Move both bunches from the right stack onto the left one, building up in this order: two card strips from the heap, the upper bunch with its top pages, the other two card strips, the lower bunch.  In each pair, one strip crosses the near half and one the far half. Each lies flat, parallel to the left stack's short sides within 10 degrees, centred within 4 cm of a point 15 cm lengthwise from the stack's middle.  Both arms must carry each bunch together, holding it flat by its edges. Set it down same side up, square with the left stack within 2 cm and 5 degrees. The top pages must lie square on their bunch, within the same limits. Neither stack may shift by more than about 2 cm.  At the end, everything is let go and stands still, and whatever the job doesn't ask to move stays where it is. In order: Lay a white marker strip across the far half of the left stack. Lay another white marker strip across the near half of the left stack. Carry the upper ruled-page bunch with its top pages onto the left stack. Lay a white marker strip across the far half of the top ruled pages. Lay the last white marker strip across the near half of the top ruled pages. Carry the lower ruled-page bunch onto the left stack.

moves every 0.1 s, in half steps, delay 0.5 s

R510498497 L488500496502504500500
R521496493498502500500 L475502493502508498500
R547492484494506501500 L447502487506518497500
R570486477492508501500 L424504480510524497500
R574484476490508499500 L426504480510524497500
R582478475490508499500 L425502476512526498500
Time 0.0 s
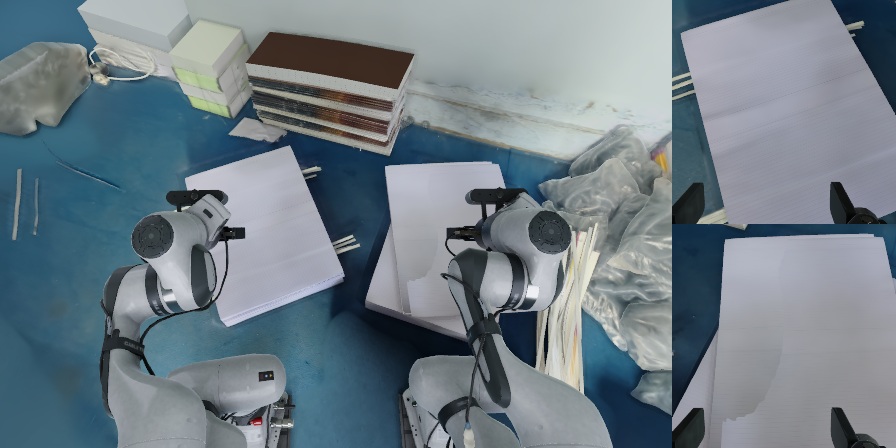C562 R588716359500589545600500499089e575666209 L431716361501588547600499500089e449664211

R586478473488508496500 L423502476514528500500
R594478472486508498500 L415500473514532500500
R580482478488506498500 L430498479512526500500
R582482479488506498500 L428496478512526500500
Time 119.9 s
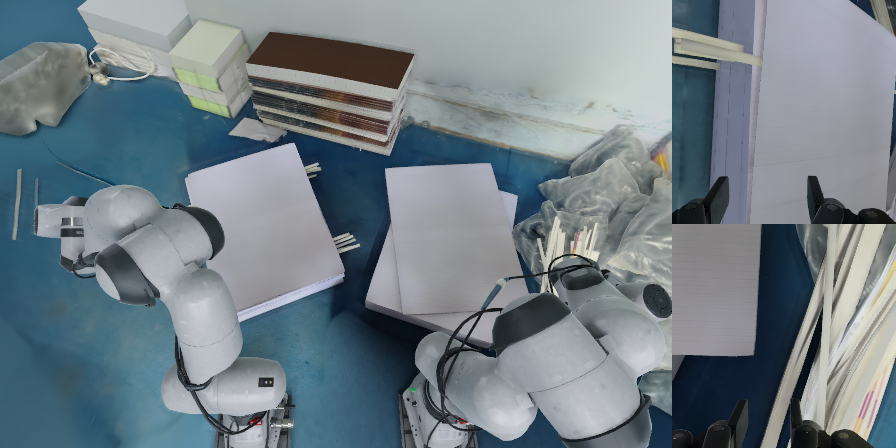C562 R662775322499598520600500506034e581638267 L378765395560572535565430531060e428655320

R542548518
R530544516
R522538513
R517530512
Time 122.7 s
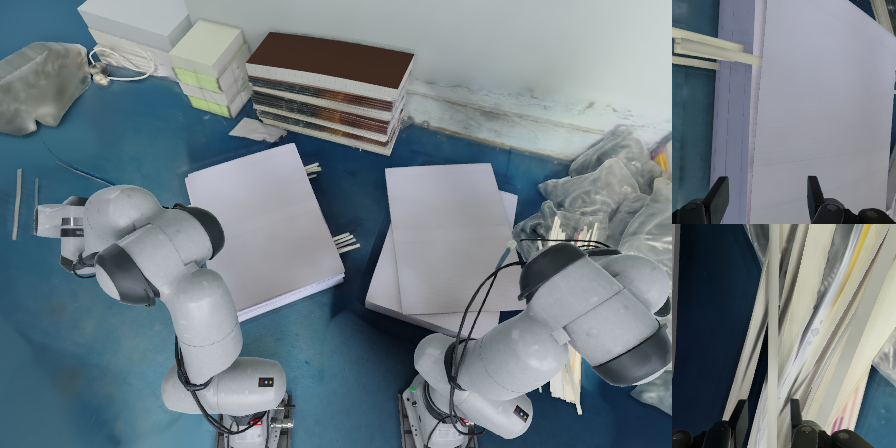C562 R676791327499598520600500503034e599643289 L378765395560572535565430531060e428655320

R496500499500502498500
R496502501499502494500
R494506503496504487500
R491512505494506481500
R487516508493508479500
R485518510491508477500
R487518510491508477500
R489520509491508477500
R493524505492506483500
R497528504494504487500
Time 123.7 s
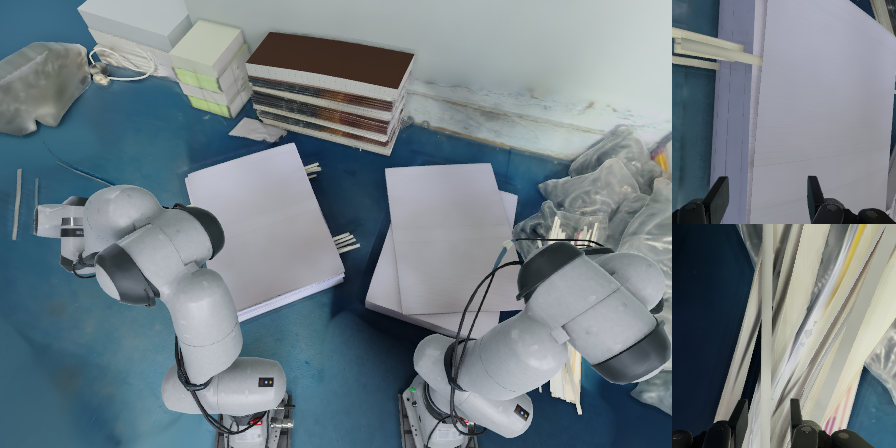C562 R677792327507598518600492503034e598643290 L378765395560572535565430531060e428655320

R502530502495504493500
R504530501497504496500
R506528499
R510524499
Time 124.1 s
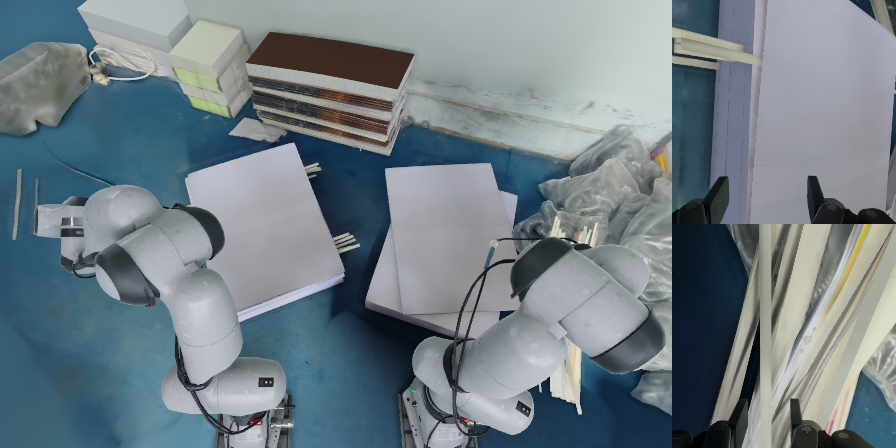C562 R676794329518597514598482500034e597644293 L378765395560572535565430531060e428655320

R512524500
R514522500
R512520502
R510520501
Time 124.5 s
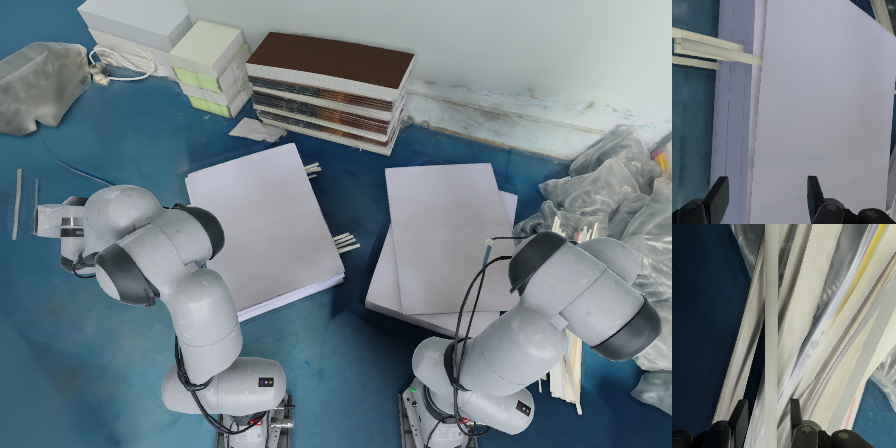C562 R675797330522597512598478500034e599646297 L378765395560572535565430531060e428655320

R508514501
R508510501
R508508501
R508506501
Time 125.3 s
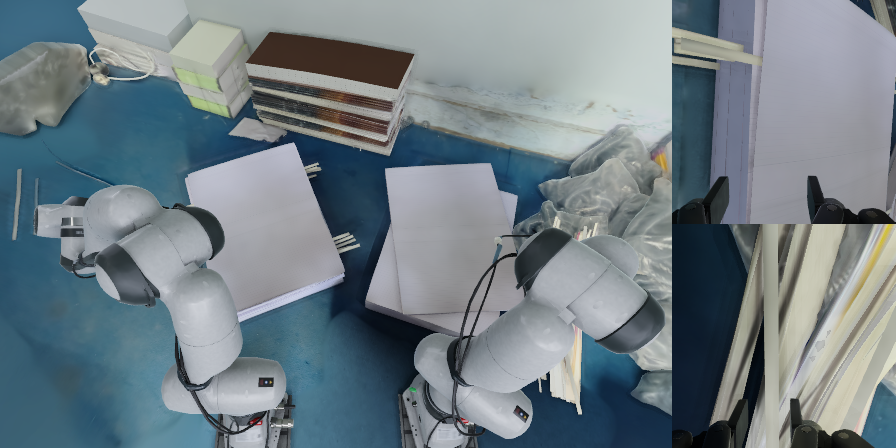C562 R676801330522597511598478499034e602648299 L378765395560572535565430531060e428655320

hold
hold
hold
hold
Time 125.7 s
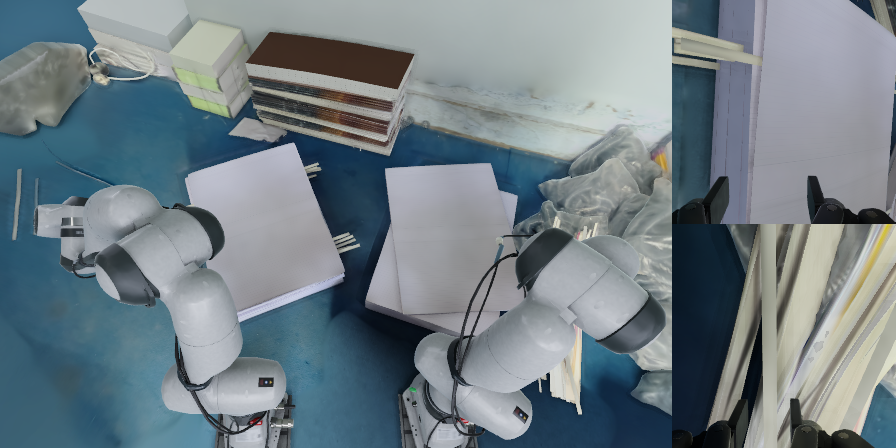C562 R676801330522597511597478499034e603648299 L378765395560572535565430531060e428655320

hold
hold
hold
R500498502500500500466 L499496494502504502500
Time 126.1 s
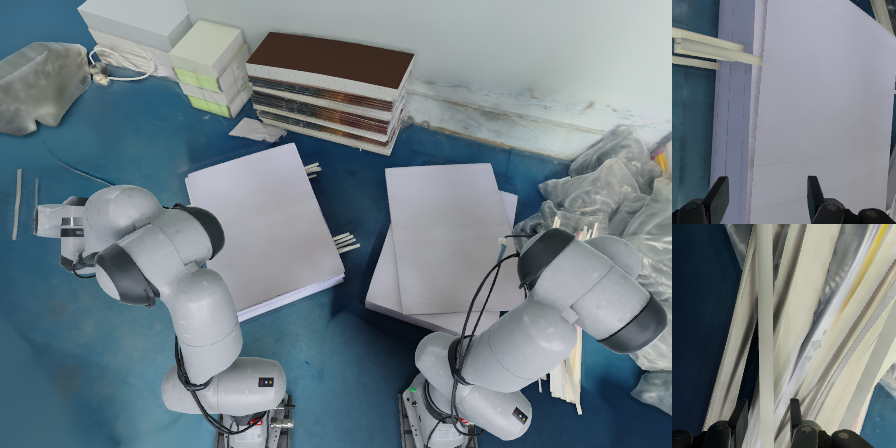C562 R677802330522597511597478499034e604649299 L378765395560572535565430531060e428655320

R499498506500500500466 L498492488505506505500
R499498504500500500470 L494480471513514510500
R498498500500500500480 L492468453518520515500
R492492499500500500491 L491450434526524518507
R486486498500500500491 L496436423534528521507
R474456497500500502491 L501428413538530521507
R460428495 L506428412539530523500
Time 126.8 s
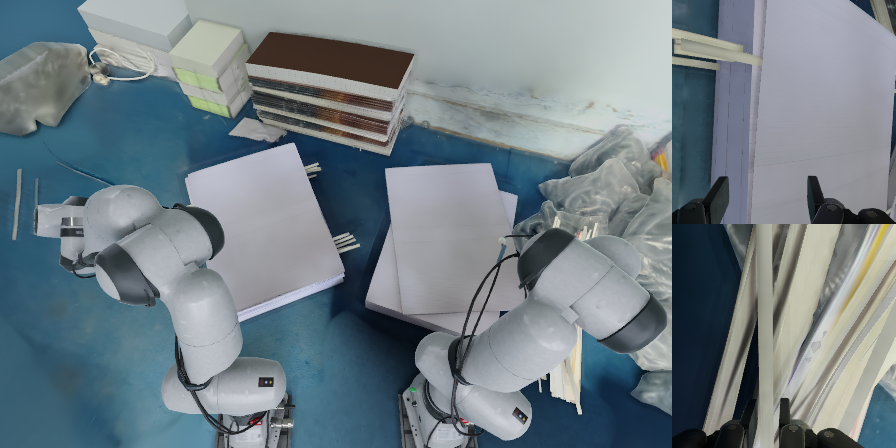C562 R677802330523597511597477499015e604649299 L378765394560572535566431530060e427655320

R448402499 L511436421538528521505
R433390505505502507491 L517446432536526519500
R423388504509504509491e442444286 L520456442532524518500
R417388499509506511491e449456263 L517460446532522518500
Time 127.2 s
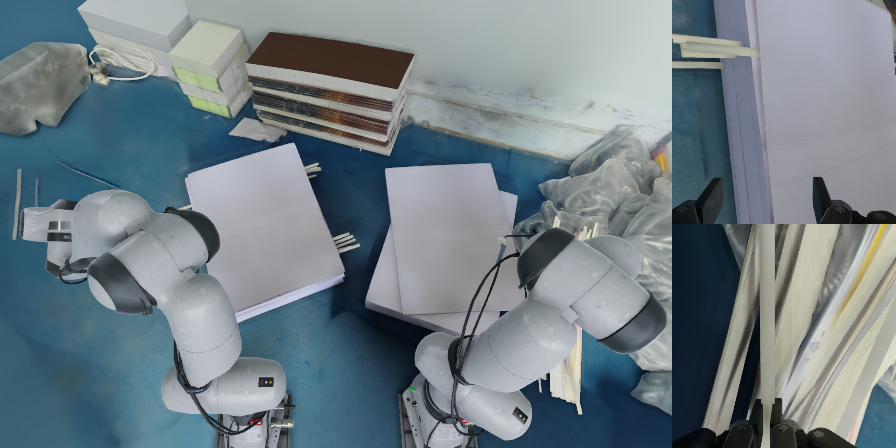C562 R678801330524597511597476500009e602647299 L373759385558574534575435512067e427650312

R420384493507506511491e448470255 L515462446532524520500
R429382490507506509491e442484268 L515464450530522518500
R441390488507506507491e442496297 L514458441534524519506
R451406487507506505491 L511452435536528521506
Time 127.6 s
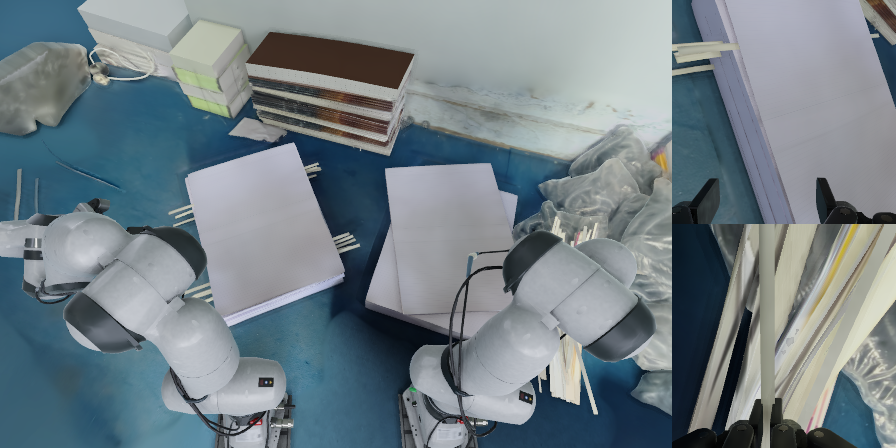C562 R678789331527596509596473502009e594643291 L371750374556574537581443492072e426644298

R459442487503504504491 L508446426539530523507
R463474487 L506442424543530524500
R470494486 L506440424545532524505
R476506485 L508440426545532524500
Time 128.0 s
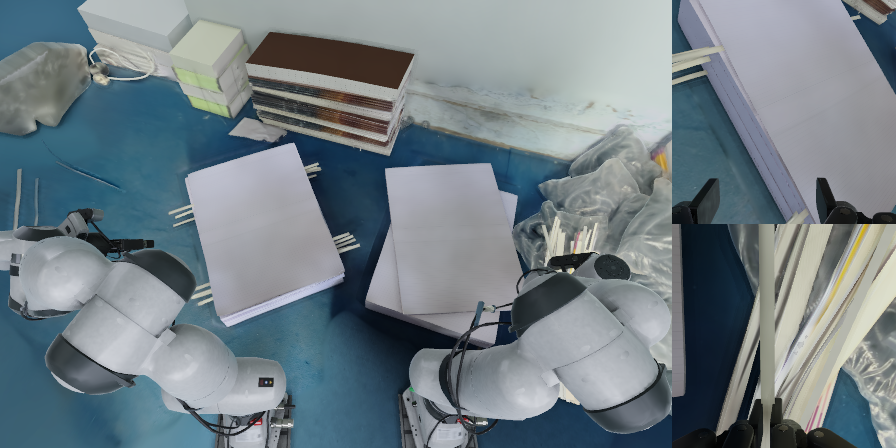C562 R672775332524596510597476501009e589639270 L370744366554574539584452476073e426640283

R480508483 L515458451534524517500
R482506481 L518464458530522514500
R484504486 L519470462526522514500
R489500490 L517474462524524513500
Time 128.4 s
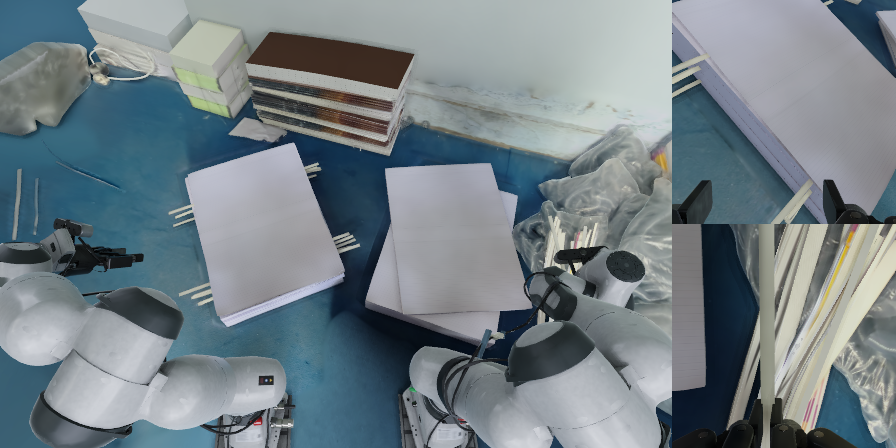C562 R670767332523596513597476500009e584639257 L368737355552574542584464459081e426639269

R493496495 L518482472519518509500
R496496499 L518484474519516509505
L517488476517516506505
L517490478515516506500
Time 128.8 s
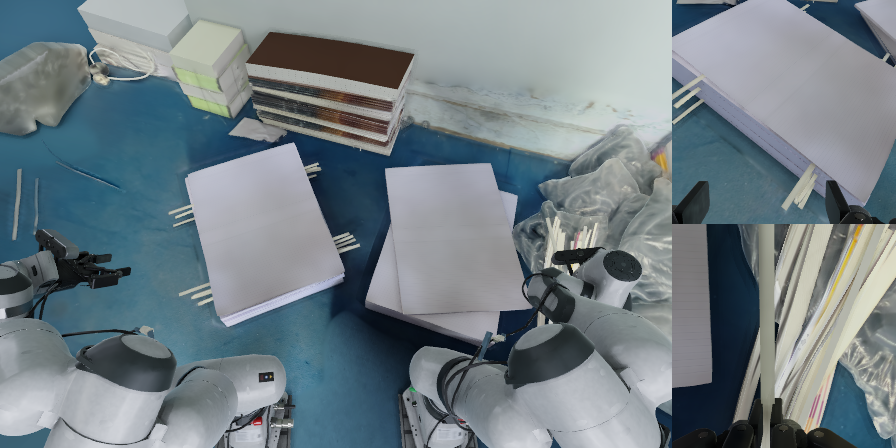C562 R668768331523597511597477499010e584639256 L366729346550572547581481444084e428641252

L517492480513514506500
L515492482513512506500
L516494486512510504500
L516496486510510503500
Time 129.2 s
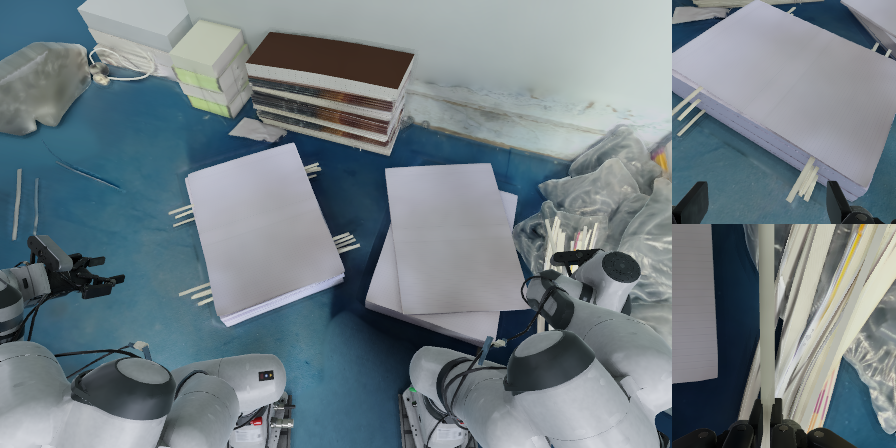C562 R667768330522597512597478499010e583640254 L366725341549572549577490437089e429643246

L516496486510510503500
L514498488510510503500
L515500492508508503500
L515502496506508501500
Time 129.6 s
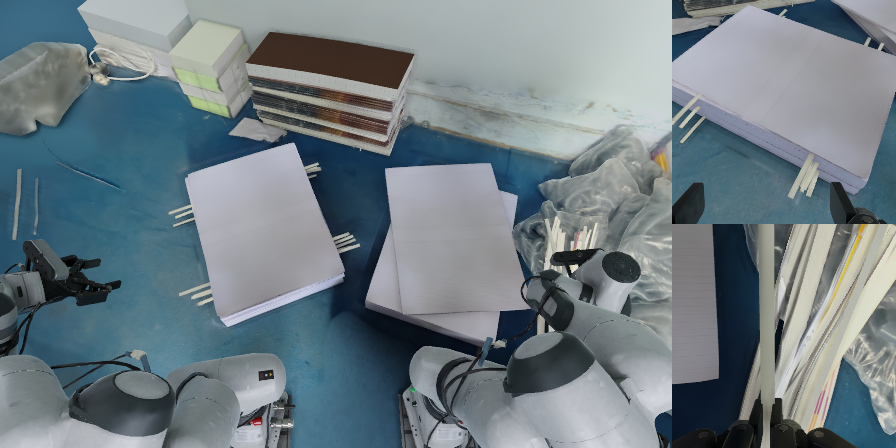C562 R666768330522597512597478499010e583640254 L365724338549571550575495434089e430644243

L514504498506506501500
L514506500504506501500
L514508500504506501500
L514508500504506499500
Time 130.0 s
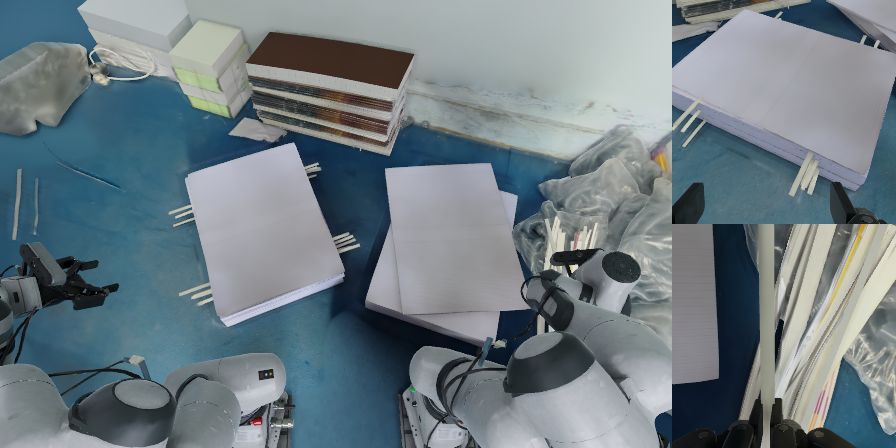C562 R666768330522597512597478499010e583640254 L365722336549570551573498432089e431645240

L514506502504504499500
L512504504
L507502505
R504498503 L501500504
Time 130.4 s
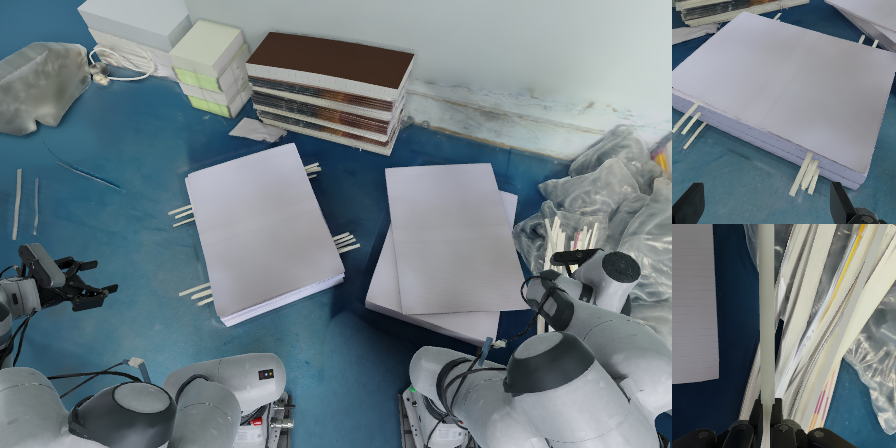C562 R666768330522597511597478499010e583640254 L366722336549570551572499431089e431645239

R504498503 L497500504
R504498503 L496500503
R504498503 L496502503
R504498503 L496502501
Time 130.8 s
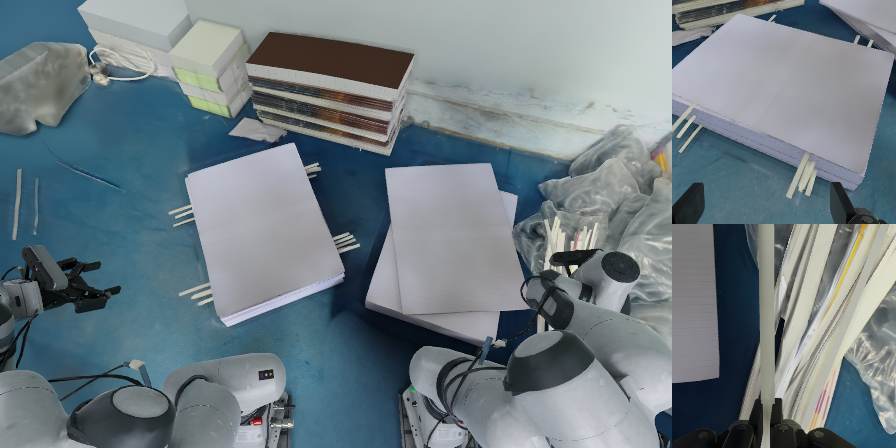C562 R666768330522597511597478499010e583640254 L368723336551569551571500429089e431646238

L494502501
L494502501
L496502501
hold
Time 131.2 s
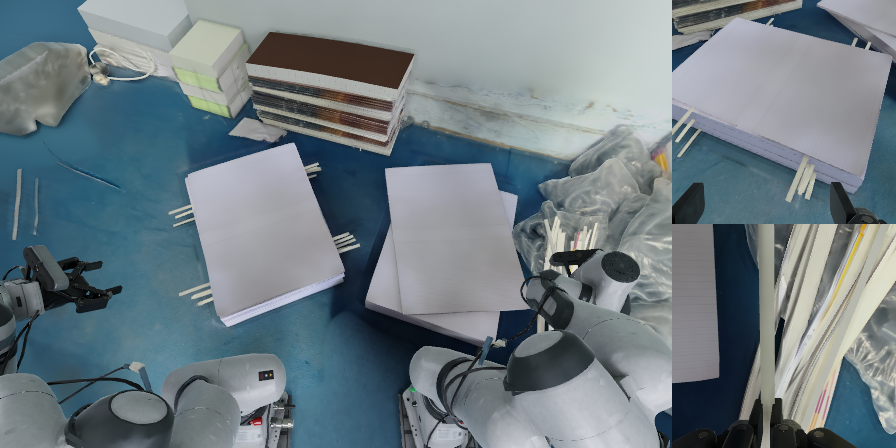C562 R667768330522597511597478499010e583640254 L368722336552569551570500429089e430646237

hold
hold
hold
hold
R503498506e502500502
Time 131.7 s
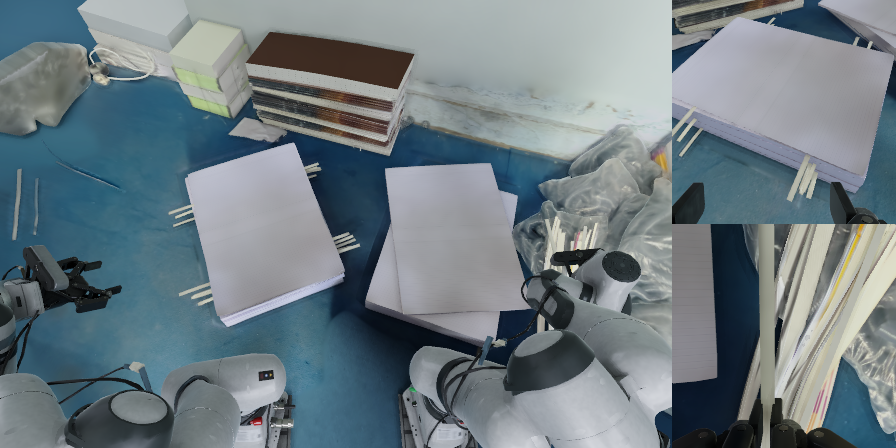C562 R667768330523597511597477499010e583640254 L367722336551569552571501429089e430646237

R511490522499494496491e504498515
R524476548495486491491e510496534
R535462583492478485491e514492558
R542448625487468478491e519492585
R540438667482458471491e519492614
R526432711480450467491e516496637
R498430754477442463491e509504659
R459432793477434461491e497514675
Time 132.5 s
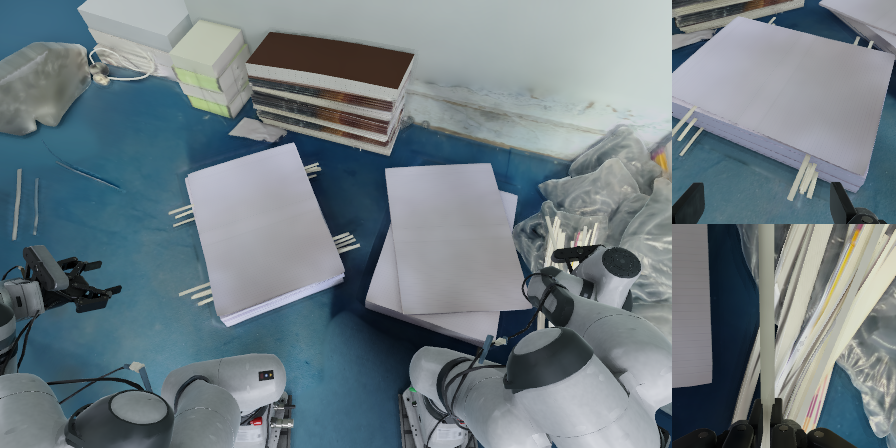C562 R669765335526596512597474503010e584639258 L367723336551569552571500429089e430646237

R465458715480452471491e496514633
R426464736482448469491e487524640
R378468762486440468491e474536646
R402470703489454474491e475530610
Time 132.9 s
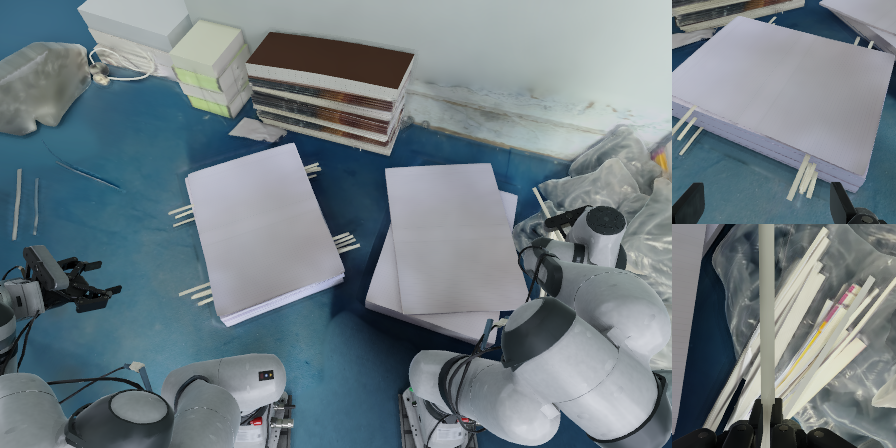C562 R671753365537592515588460525010e585639272 L367723336551569551571500430089e430646237

R329474741491444475491e457542623
R257486760494436473491e440558633
R310490699493450479491e452548605
R236504707495442479491e434564614
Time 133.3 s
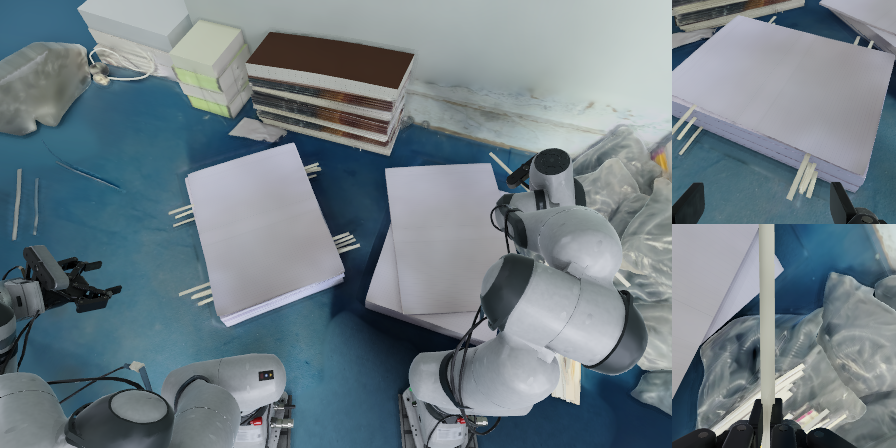C562 R657747404545587522570450551010e583641292 L367723336551569551571500430089e430646237

R333504635496462483491e455548579
R250512650498450484491e436566588
R161522649500438486491e415584594
R226516615500452488491e430570573
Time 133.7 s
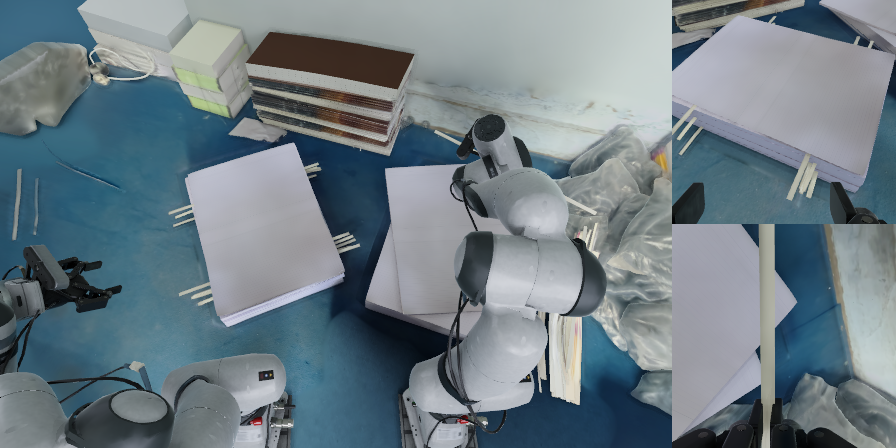C562 R622744440544582536546445570010e577647308 L367723336551569551571500430089e430646237

R159530594501446492491e409588575
R286518562501466492491e439564550
R223526548503456496491e424582552
R164534522502450498491e409598548
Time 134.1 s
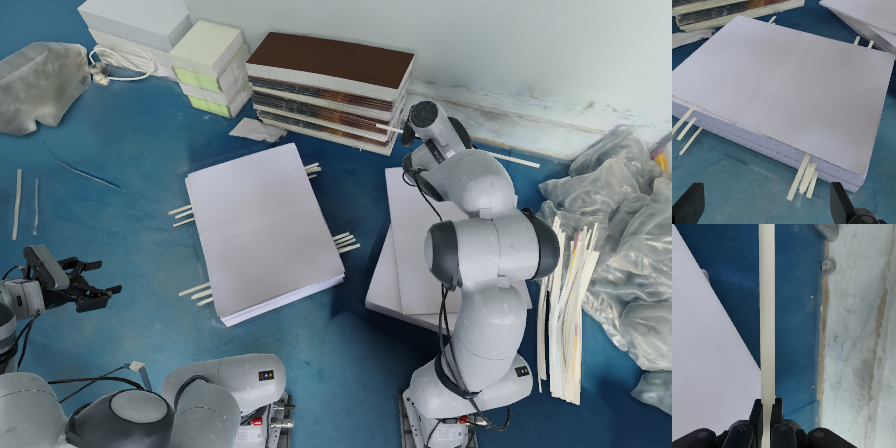C562 R581747462536581547523443579010e567655321 L367723336551569551571500430089e430646237

R236522515502460498491e427582537
R197532486502458502491e411596531
R192534463501458504491e406604524
R279520475502468502491e433584519
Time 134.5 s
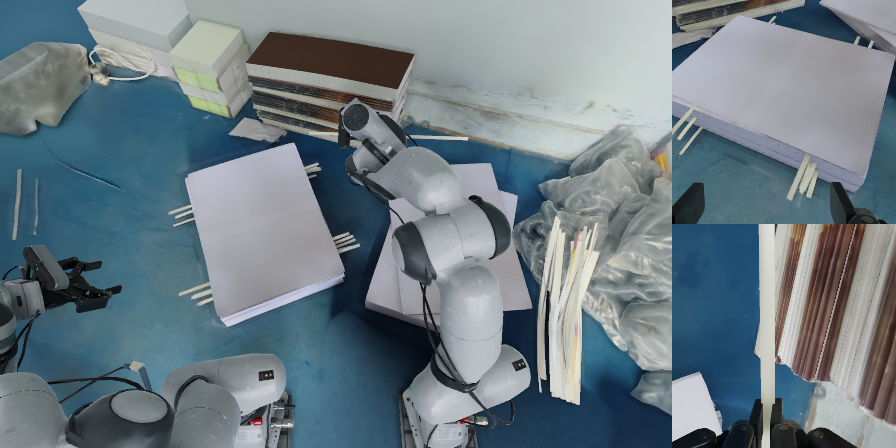C562 R532754471523581555504443582010e554665329 L367723336551569551571500430089e430646237

R270524455501468504491e426592510
R276524442501470506491e427596504
R270524427501468508491e424600498
R285524419499472508491e426598492
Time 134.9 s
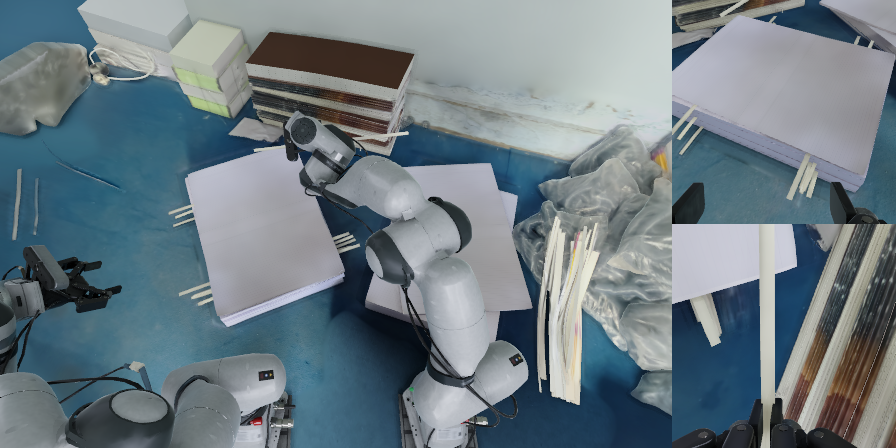C562 R481760466505581558487443581010e542676333 L367723336551569551571500430089e430646237

R324518428499476506491e435590487
R375510451501482504491e451574489
R428502480504488503491e469554494
R471494504504494499491e484536500
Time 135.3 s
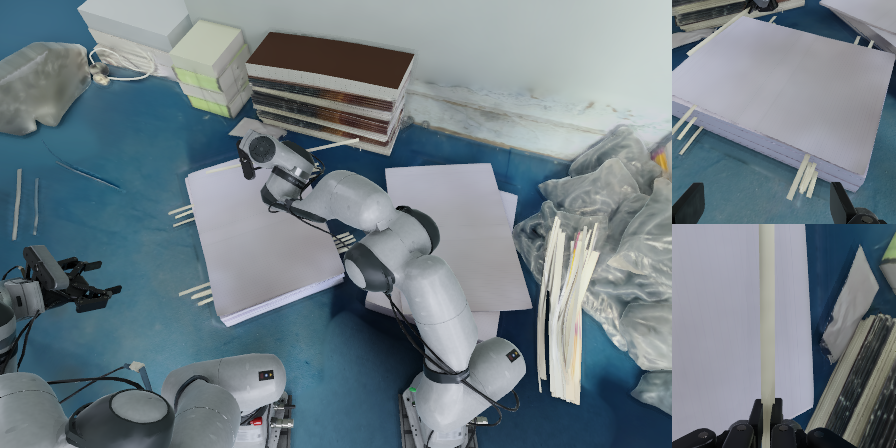C562 R443766454490582556478443579010e531688333 L367723336551569551571500430089e430646237

R498488518504498497491
R507484521505498495491
R508486517505498495491
R508486513503498494491
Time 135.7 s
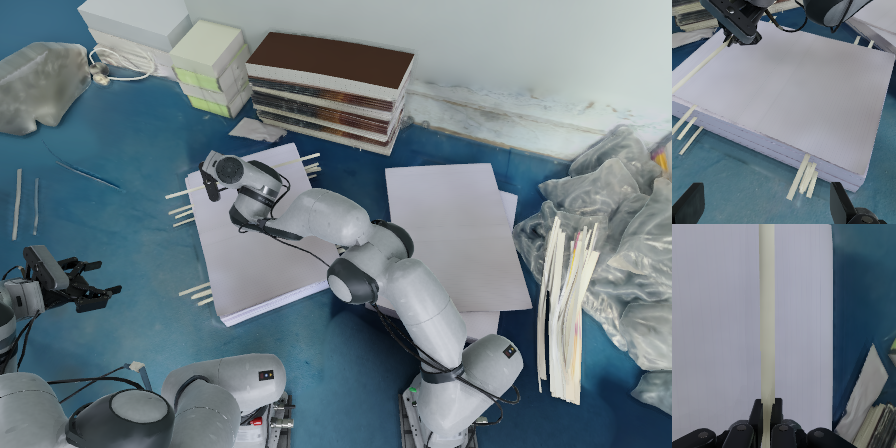C562 R418770440479583552473444578010e523697331 L367723336551569551571500430089e430646237

R509488511503498494491
R507490509503498494491
R505494505
hold
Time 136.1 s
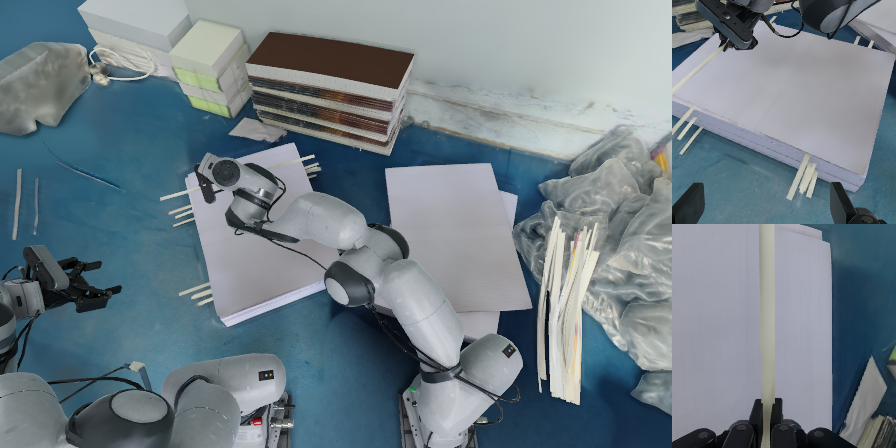C562 R416770441478582553473443578010e521700331 L367723336551569551571500430089e430646237

hold
hold
hold
hold
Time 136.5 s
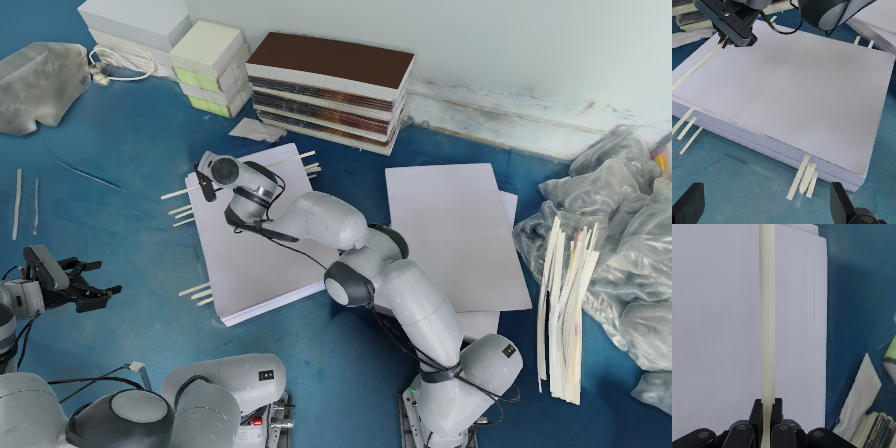C562 R417769442480582554472442577010e521701331 L367723336551569551571500430089e430646237

hold
hold
hold
hold
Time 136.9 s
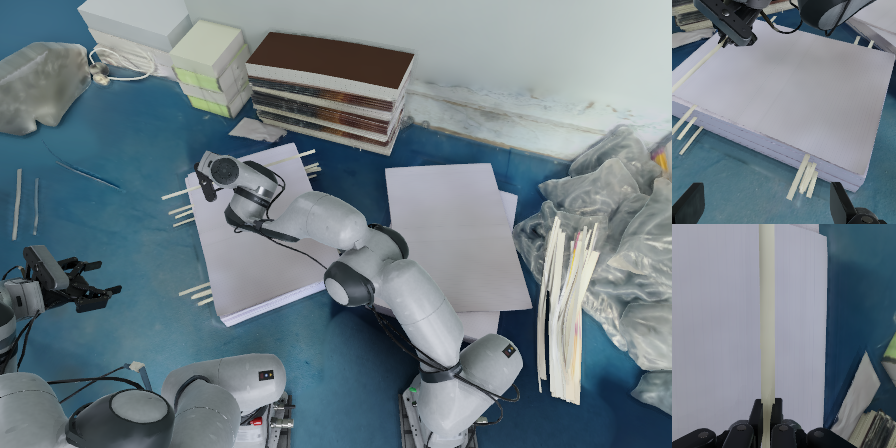C562 R417769442480582554471442576010e521701331 L367723336551569551571500430089e430646237

R498508500
R498518500
R496540497
R494558497
R492560499
R488556502
R485536506503500504491
R485520506505500507491
R483508506505500507491
R485502506505500507491
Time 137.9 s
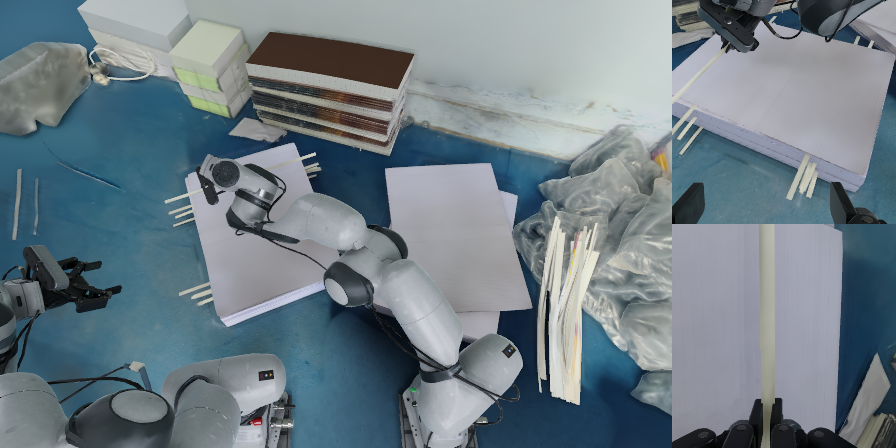C562 R418776441482583552469445577010e521703331 L367723336551569551571500430089e430646237

R487500506505502505527
R487498506505502505527
R487496506505502505525
R488498502503502504515
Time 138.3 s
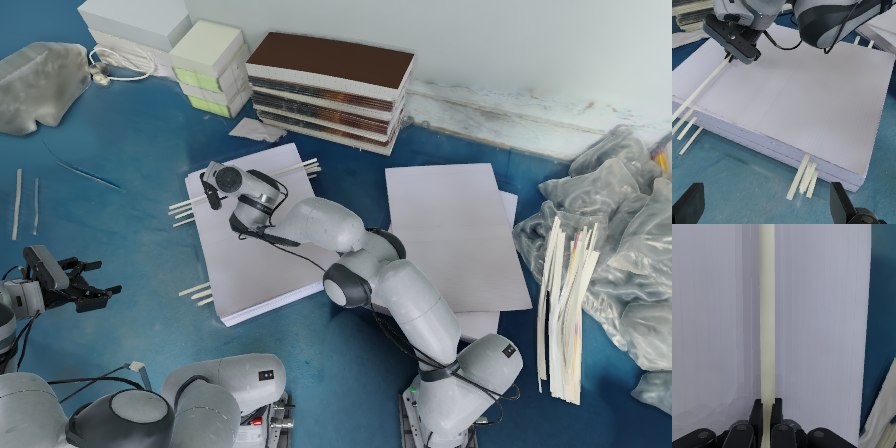C562 R418781441481583552469445577010e521707332 L367723336551569551571500430089e430646237

R490498497503502504505
R493496491
R496474485
R503452478
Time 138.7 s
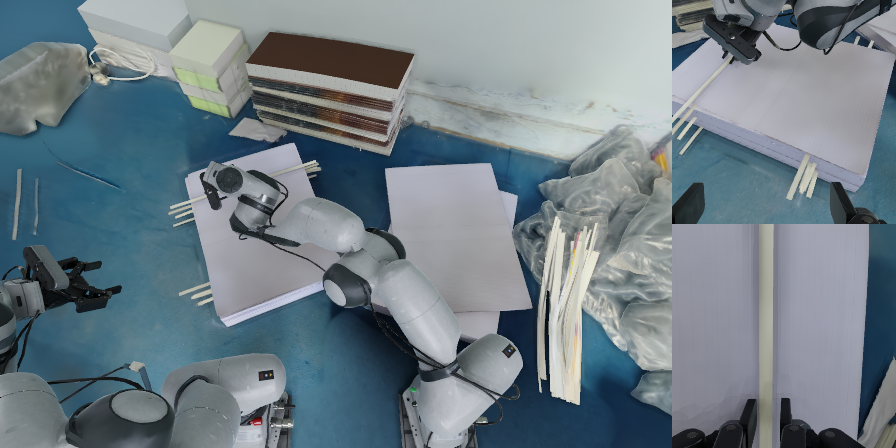C562 R418781442481583553469444577031e521707332 L367723336551569551571500430089e430646237

R507420477
R514394474
R517398476
R524418475
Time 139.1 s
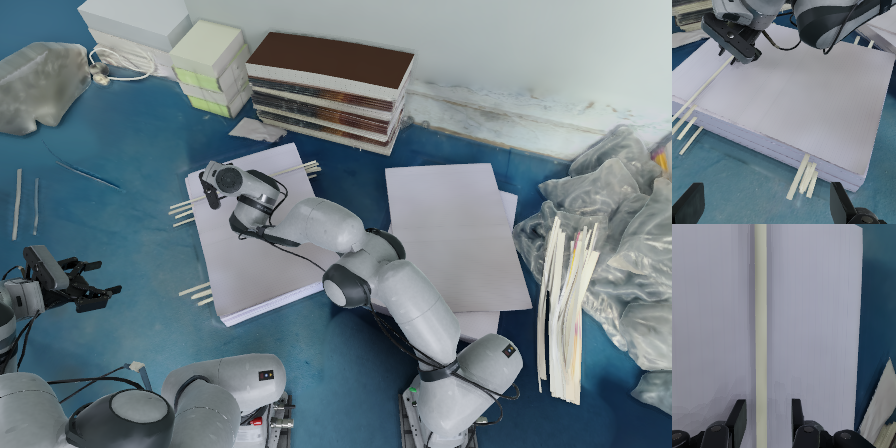C562 R417780441480582553470443577036e521706332 L367723336551569551571500430089e430646237

R527454477495504495500
R525482477493504495500
R523498479492504497500
R519504480494502497500
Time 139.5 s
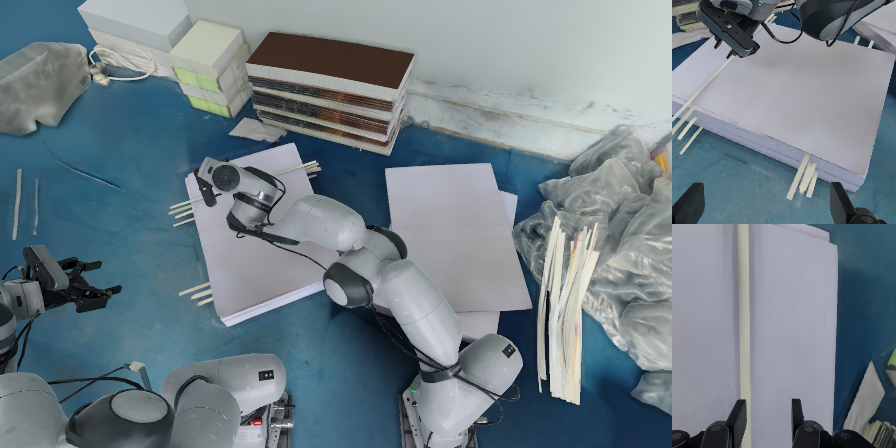C562 R415768441477580555471440575036e521701331 L367723336551569551571500430089e430646237

R519502482494502499500
R516496484494502499500
R514494486
R510500485
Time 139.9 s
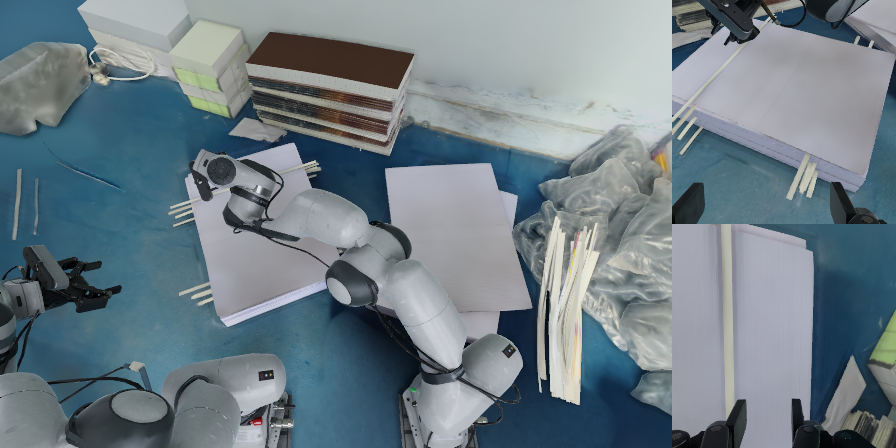C562 R416762440479580556470440575036e522695330 L367723336551569551571500430089e430646237

R508510485
R504514488
R501514494
R498508500
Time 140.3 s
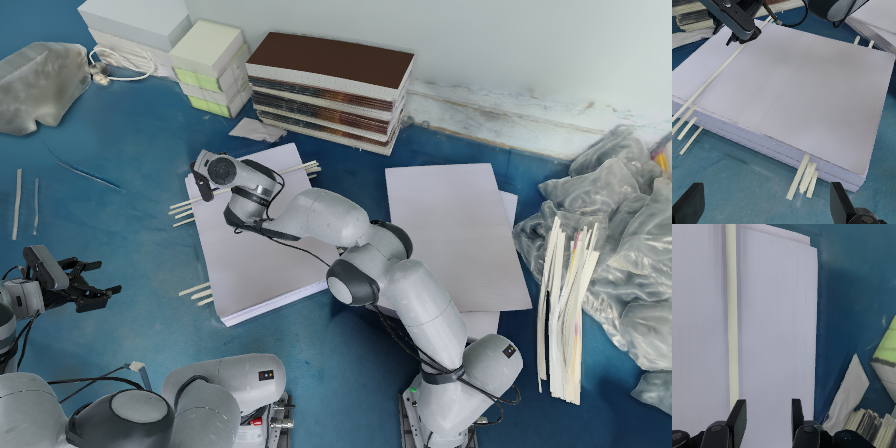C562 R417761439479581555471441575036e523694330 L367723336551569551571500430089e430646237

R497502504
R497498506
R497498506
R497498506
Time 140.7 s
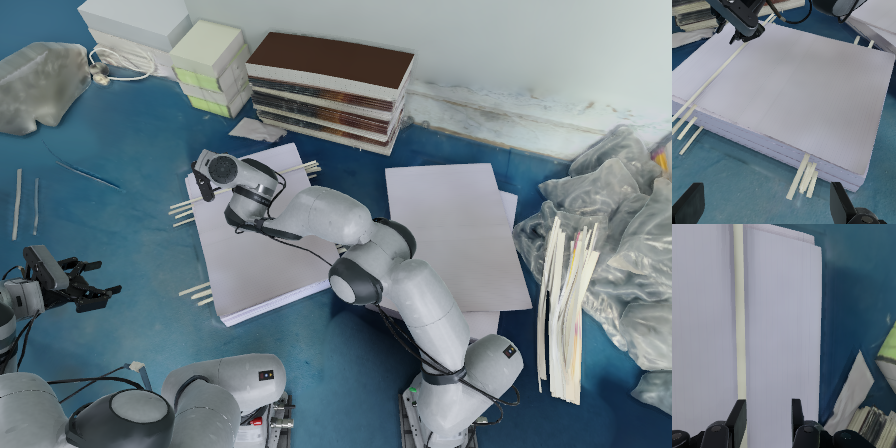C562 R418762437480582553470443577036e524691329 L367723336551569551571500430089e430646237

R495498505
R495498505
R495498505
R496498503
R496500503
R496502501
R496504501
R496504501
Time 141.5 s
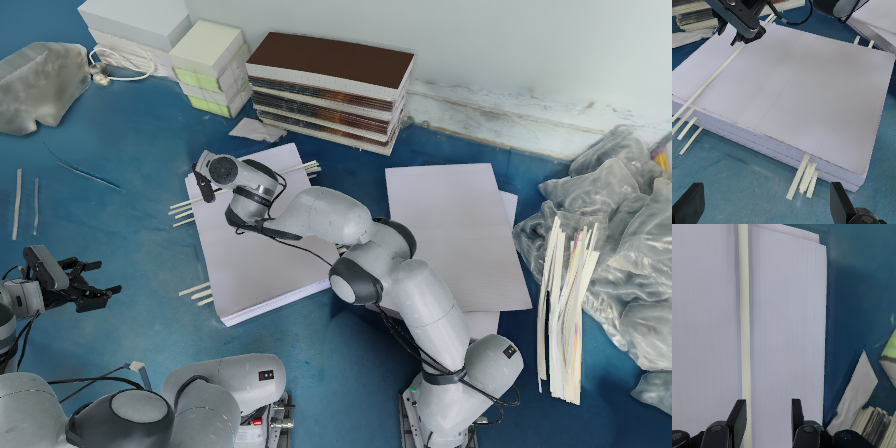C562 R419763437480582553471443577036e524691330 L367723336551569551571500430089e430646237

R496504501
R496504501
R496502501
hold
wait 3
